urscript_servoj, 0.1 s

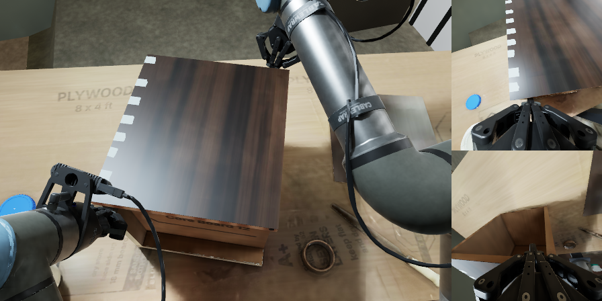R joints -74 -131 -35 -116 115 36, 681 -132 323, -29 33 -90, -41 -89 -19, 0. L joints -68 -45 -128 -73 74 42, 345 220 321, 48 -13 -87, -38 -92 -7, 1. Camera 124 16 902, 51 -4 -86, -7 -100 0
servoj([-1.2913, -2.2857, -0.6182, -2.0326, 2.0035, 0.6288]) # right
rq_move(254) # right
servoj([-1.1791, -0.7918, -2.2335, -1.2730, 1.2873, 0.7323]) # left
rq_move(253) # left

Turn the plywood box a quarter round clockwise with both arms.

servoj([-1.2952, -2.2796, -0.6205, -2.0442, 2.0091, 0.6391]) # right
rq_move(255) # right
servoj([-1.1651, -0.8009, -2.2247, -1.2711, 1.2734, 0.7566]) # left
rq_move(254) # left
